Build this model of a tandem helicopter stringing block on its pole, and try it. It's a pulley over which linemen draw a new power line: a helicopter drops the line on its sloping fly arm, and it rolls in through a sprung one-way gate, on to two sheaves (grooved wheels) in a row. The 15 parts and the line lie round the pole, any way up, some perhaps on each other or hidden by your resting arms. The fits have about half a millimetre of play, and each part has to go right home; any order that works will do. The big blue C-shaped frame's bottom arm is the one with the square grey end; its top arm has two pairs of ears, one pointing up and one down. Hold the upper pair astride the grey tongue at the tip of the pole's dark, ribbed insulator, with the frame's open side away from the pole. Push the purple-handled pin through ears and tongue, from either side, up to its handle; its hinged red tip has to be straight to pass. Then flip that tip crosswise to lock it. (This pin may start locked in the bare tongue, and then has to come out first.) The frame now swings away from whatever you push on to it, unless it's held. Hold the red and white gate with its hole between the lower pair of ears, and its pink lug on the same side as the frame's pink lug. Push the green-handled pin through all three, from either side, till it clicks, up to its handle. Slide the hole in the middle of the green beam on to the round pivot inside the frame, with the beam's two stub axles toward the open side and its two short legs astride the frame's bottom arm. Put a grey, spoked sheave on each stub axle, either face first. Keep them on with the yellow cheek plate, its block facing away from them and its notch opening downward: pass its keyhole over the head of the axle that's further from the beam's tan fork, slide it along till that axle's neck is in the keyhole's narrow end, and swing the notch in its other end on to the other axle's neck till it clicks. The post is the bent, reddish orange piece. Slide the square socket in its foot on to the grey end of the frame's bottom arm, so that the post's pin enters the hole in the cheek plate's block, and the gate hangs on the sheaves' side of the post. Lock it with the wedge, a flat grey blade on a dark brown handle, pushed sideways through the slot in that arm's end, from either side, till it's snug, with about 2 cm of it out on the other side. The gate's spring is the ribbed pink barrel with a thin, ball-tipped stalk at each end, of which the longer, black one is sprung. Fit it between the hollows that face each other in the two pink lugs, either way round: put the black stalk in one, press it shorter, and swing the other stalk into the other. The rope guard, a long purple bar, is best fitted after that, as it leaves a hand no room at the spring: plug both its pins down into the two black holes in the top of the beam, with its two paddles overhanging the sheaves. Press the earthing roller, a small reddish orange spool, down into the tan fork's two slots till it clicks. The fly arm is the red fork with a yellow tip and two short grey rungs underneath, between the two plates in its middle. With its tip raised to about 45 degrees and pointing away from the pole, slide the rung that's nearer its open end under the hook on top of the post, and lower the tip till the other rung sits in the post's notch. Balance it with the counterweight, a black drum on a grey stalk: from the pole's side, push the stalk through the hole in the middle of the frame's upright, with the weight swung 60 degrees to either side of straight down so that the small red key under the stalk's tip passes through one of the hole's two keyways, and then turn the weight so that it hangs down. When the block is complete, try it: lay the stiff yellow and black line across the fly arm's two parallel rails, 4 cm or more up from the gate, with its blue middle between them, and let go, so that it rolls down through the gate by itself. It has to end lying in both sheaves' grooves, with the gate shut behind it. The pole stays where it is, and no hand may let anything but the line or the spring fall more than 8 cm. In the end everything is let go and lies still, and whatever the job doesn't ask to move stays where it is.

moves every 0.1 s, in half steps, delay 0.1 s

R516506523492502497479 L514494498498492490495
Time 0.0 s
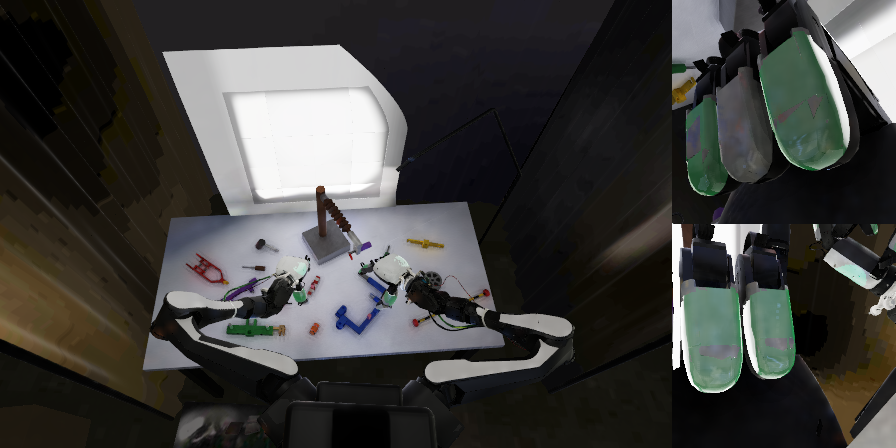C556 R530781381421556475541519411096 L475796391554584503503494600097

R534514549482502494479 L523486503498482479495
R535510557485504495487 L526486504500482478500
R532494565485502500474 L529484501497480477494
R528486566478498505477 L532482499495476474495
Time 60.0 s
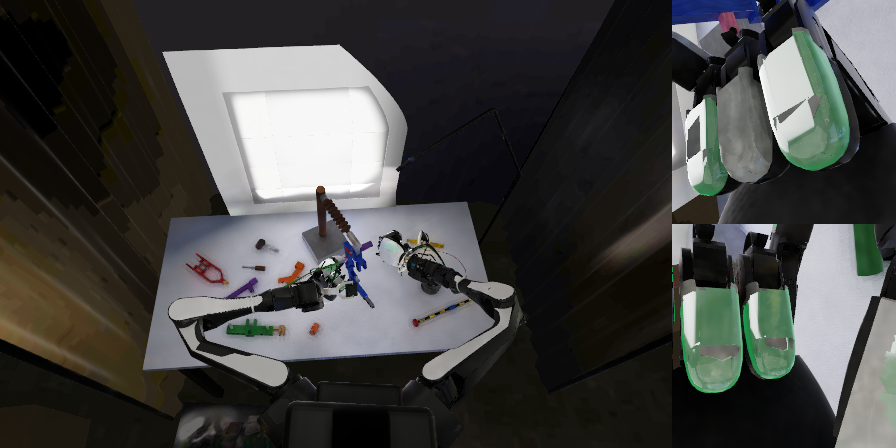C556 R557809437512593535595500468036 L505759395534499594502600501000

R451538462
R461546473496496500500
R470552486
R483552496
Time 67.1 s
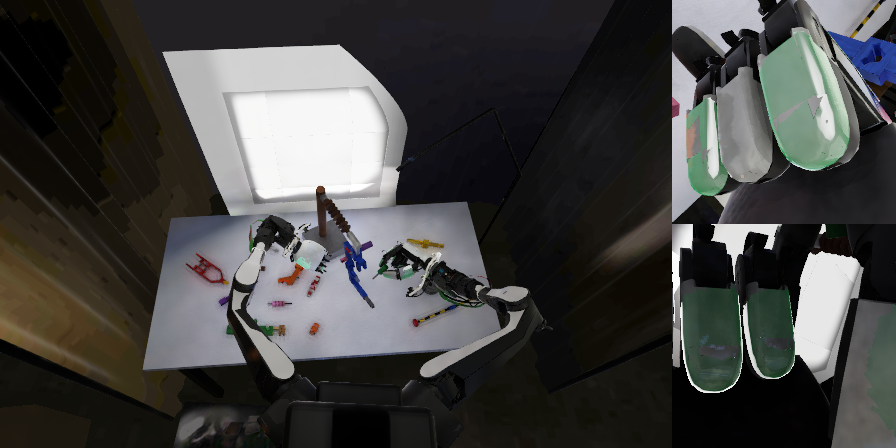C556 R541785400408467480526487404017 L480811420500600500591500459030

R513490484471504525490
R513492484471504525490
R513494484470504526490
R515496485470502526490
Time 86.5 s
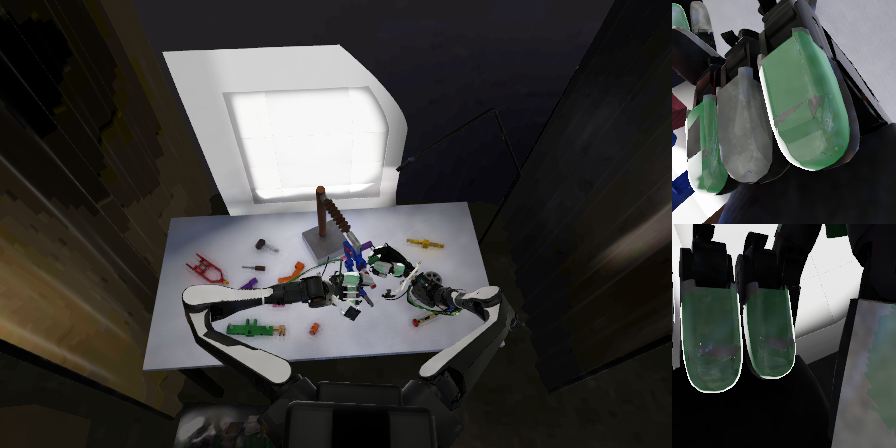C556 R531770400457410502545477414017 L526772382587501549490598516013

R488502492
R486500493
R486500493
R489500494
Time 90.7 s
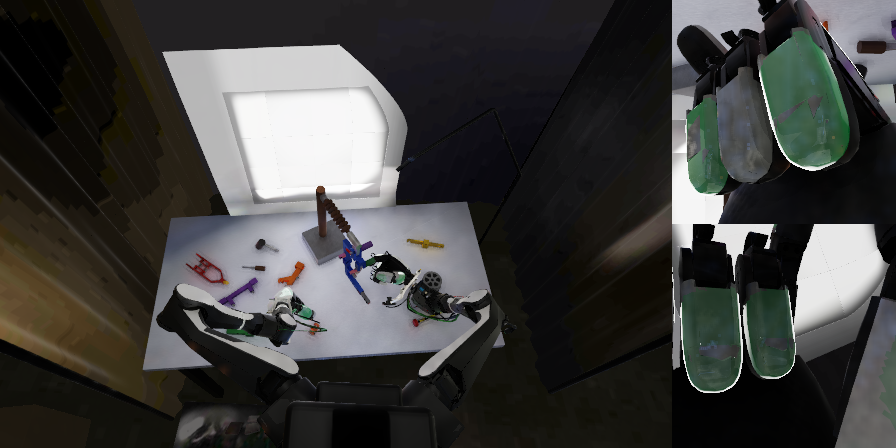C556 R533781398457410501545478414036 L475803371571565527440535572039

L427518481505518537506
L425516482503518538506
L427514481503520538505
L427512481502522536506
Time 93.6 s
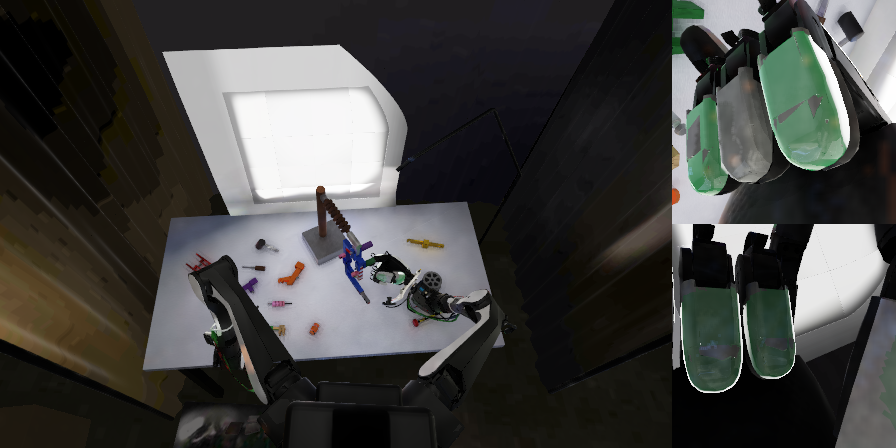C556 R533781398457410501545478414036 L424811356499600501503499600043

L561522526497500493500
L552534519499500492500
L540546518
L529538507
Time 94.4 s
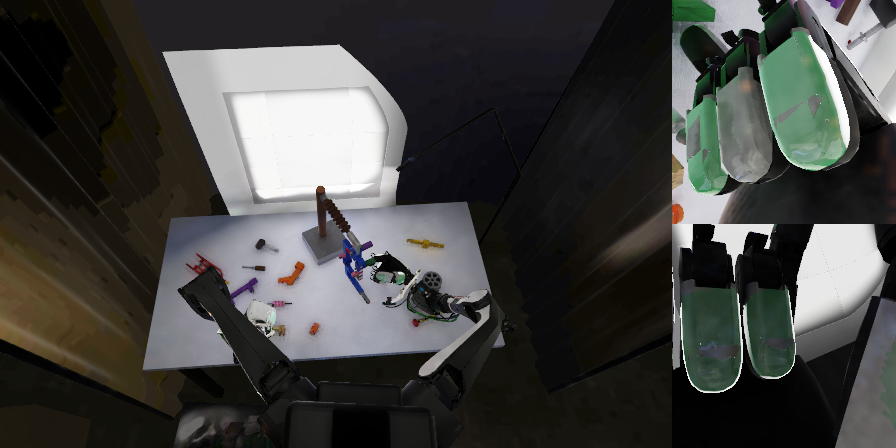C556 R533781398457410501545478414036 L435822361501600499504501600043

L503506501500500500488
L502506504502500499490
L500506506502500499481
L499506509502500499484
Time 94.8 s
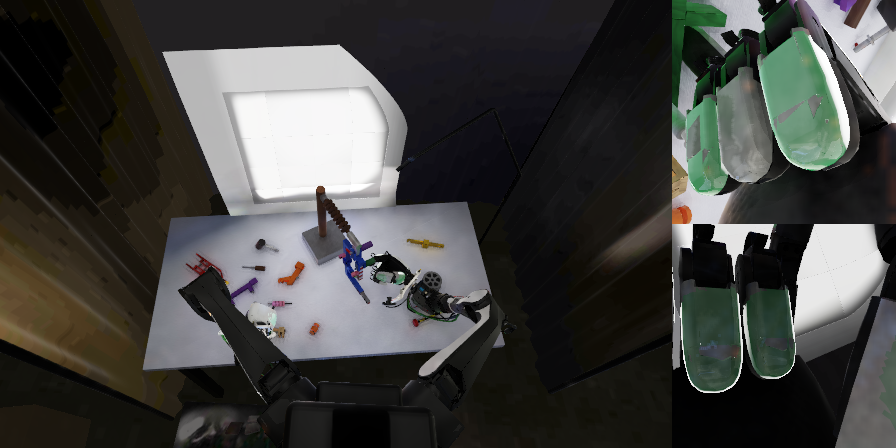C556 R533781398457410501545478414036 L435823360500600498504502600031

L499504513504500498482
L500502511504500498484
L498502512504500500484
L500504511502500499484
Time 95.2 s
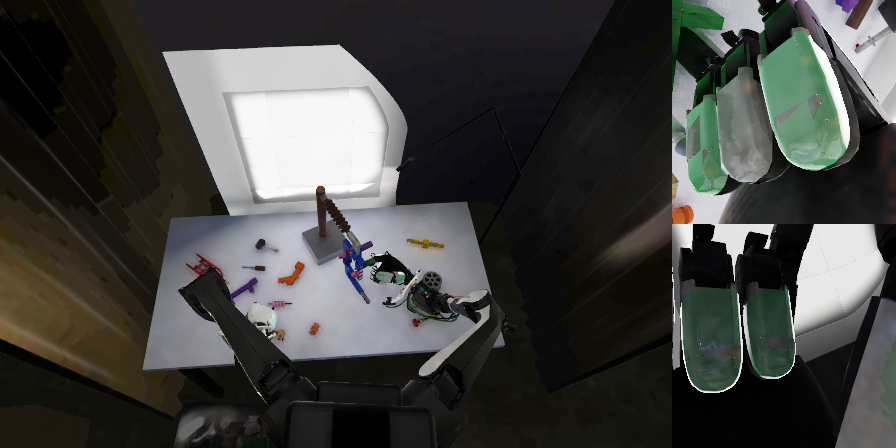C556 R533781398457410501545478414036 L435823360500600498503502600028

L500504511
L499502513
L499502513
L501486513
L503470512
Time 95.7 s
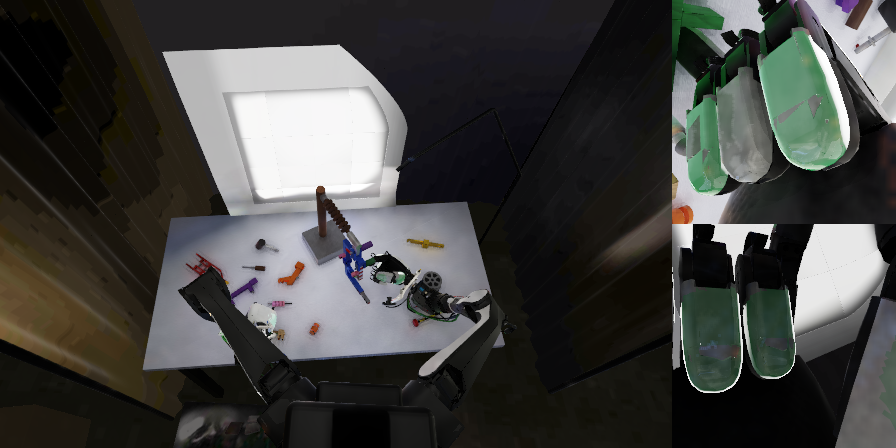C556 R533781398457410501545478414036 L435823360501600498503502600028

L503458507
L500454504
L500470504
L499486503
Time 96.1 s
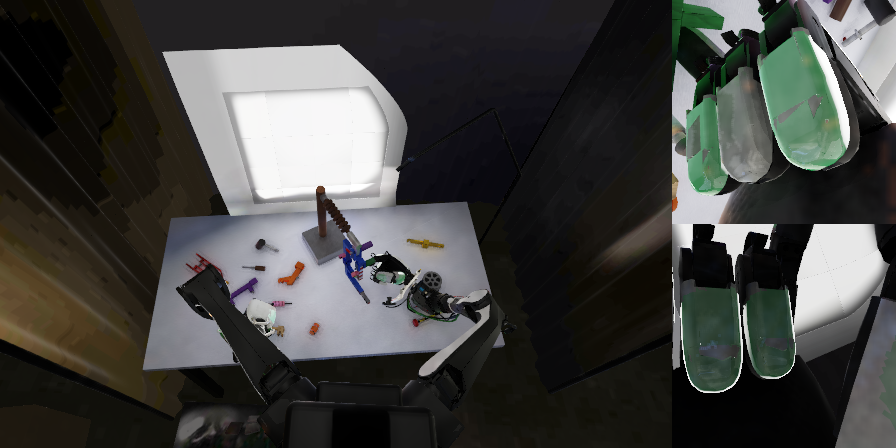C556 R533781398457410501545478414036 L435817361501600499503501600028

L501496502
hold
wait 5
L502478506503500497490
L506458508505498496490
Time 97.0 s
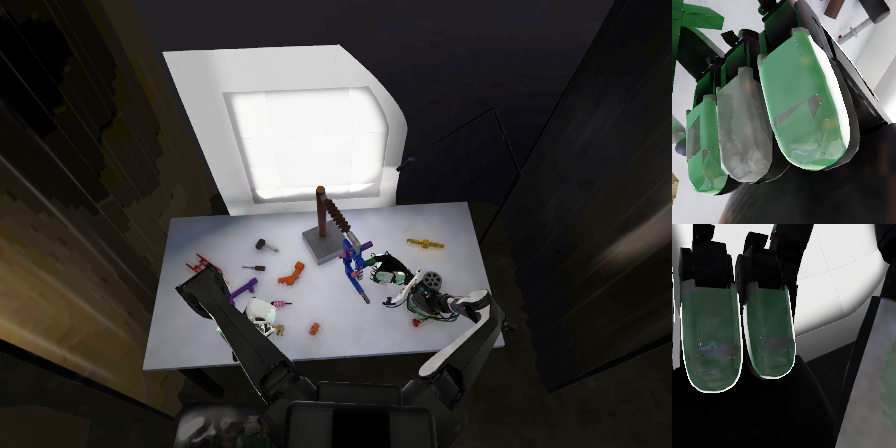C556 R533781398457410501545478414036 L436816361502600499503501600028

L513458521509486490490
L525468529510476478490
L536476533513474473490
L536478535513476473490
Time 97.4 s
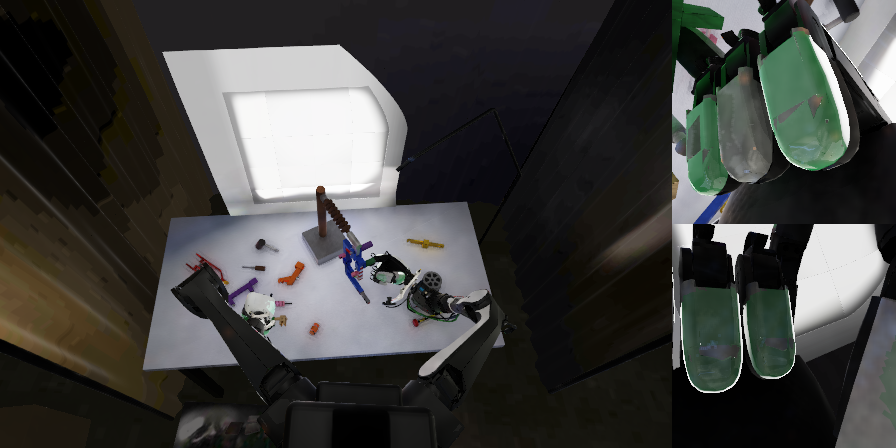C556 R533781398457410501545478414036 L439809365512599505491496600028

L536478535514476470490
L536476535514476470490
L534476534512476471490
L534474535512476471490
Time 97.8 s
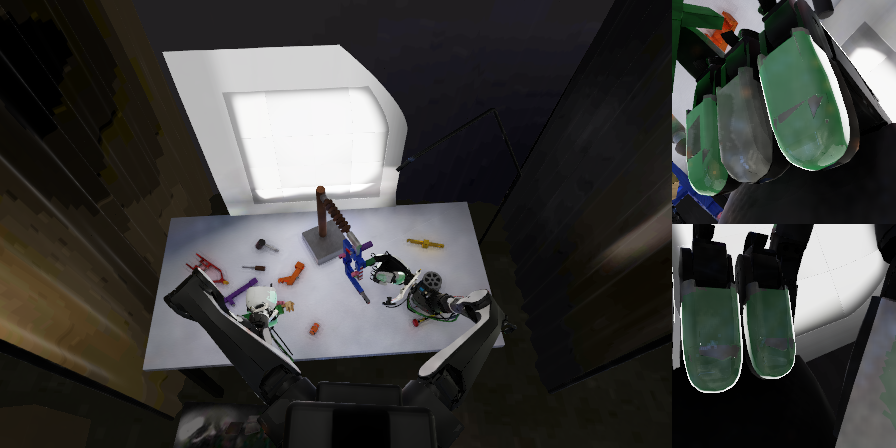C556 R533781398457410501545478414036 L446805372530594517473492596028

L534472534512476471490
L536470533511476469490
L533468532511476469490
L533466532511478469490
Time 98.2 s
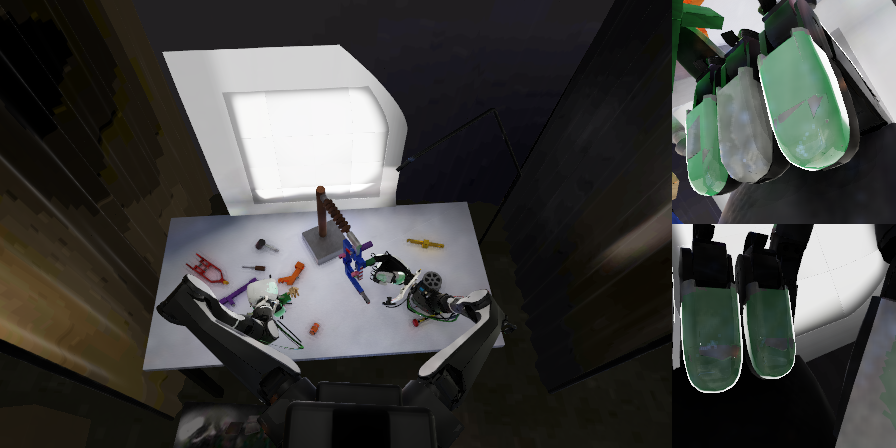C556 R533781398457410501545478414036 L453800378545584530454493589028

L530464531511478469490
L530464531512478467490
L528462530512478467490
L527462528510478467490
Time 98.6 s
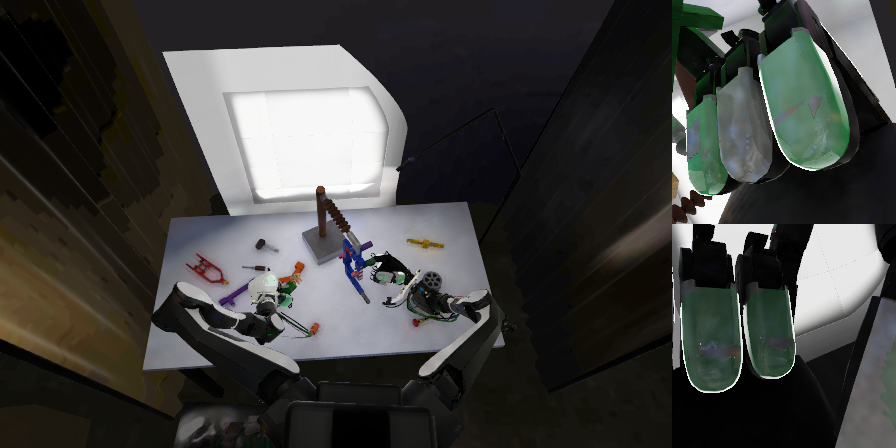C556 R533781398457410501545478414036 L459793384557570544440499580028

L526460526510480467490
L526460526510480467490
L522460526508480468490
L522458526509480466490
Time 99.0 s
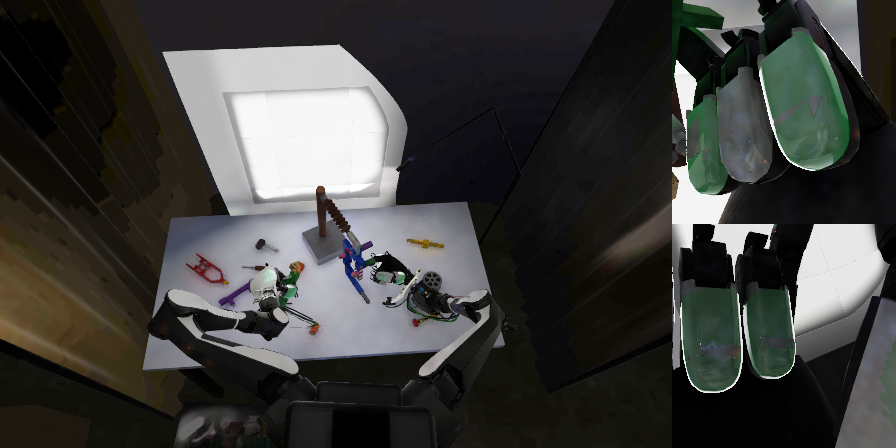C556 R533781398457410501545478414036 L464786389563553557429510570028

L521456524509480466490
L519456520508480466490
L519454520509482466490
L519454518509482466490
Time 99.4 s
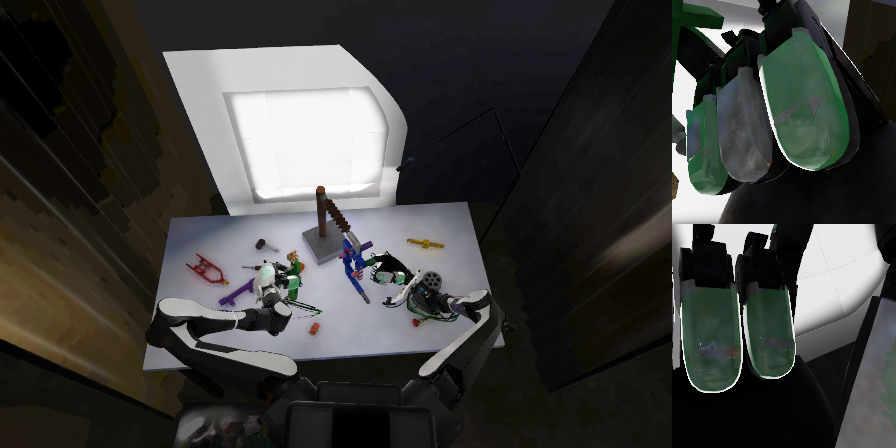C556 R533781398457410501545478414036 L467778393565534568424525560028

L516456517508482466490
L516456517507482465490
L513454516507482465490
L513454514507482465490
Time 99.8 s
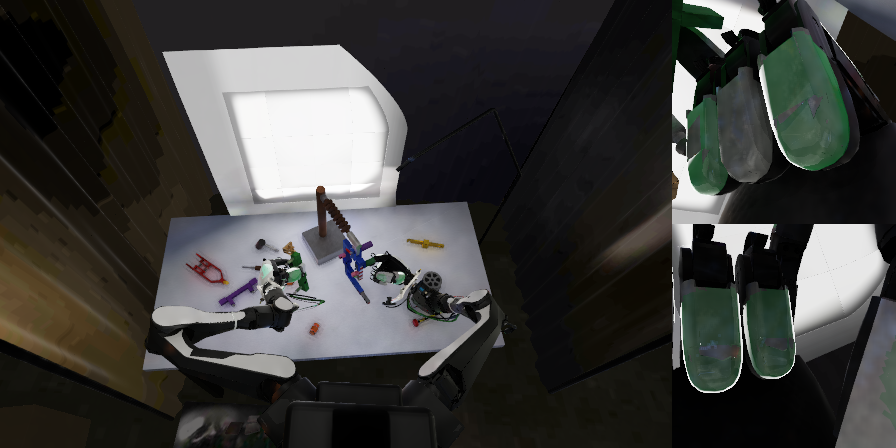C556 R533781398457410501545478414036 L470770396561516578424541551028

L510454513509482464490
L511454511507484465490
L510456509505486465490
L508454510506484463490
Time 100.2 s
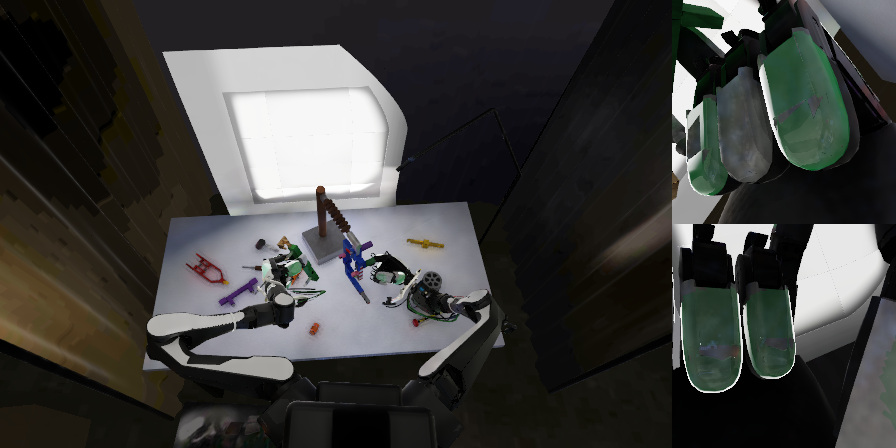C556 R533781398457410501545478414036 L472761398552499585431557543028

L505472507503490477490
L503488503503498492490
hold
hold
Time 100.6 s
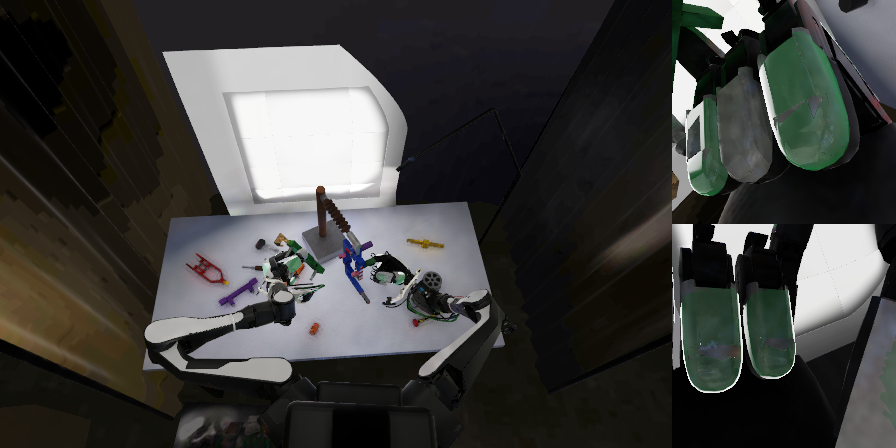C556 R533781398457410501545478414036 L473757400546490588436565541028

hold
hold
R535472507502504495500
R570444512502506490500
R595420510503508488505
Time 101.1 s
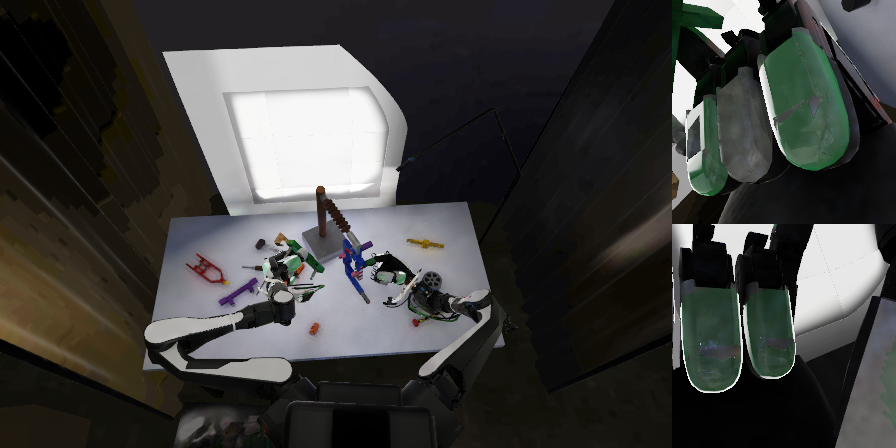C556 R535779397457410501545477414036 L473756400546489588436565541028

R602412505504510483505
R579420476490504487506
R555430451479498491506
R516464435472492496506
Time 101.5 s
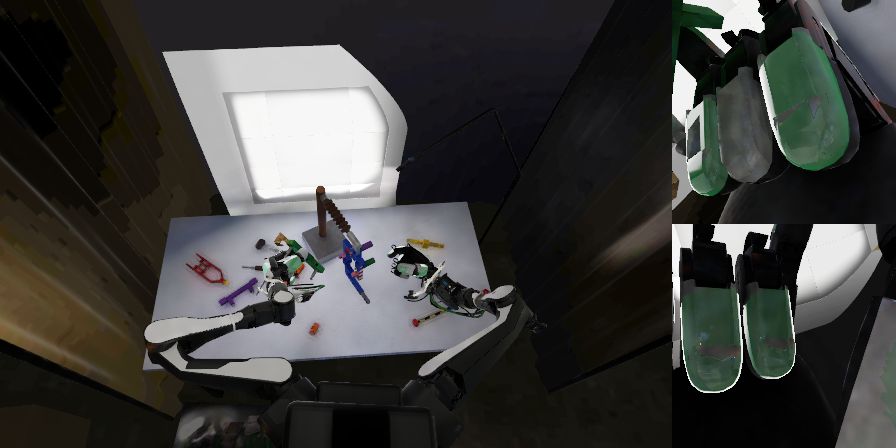C556 R548765396453412506542471414037 L473756400546489588436565541028

R487492434470492502506
R482504453477494503505
R471514456477494507506
R461524454472494510506
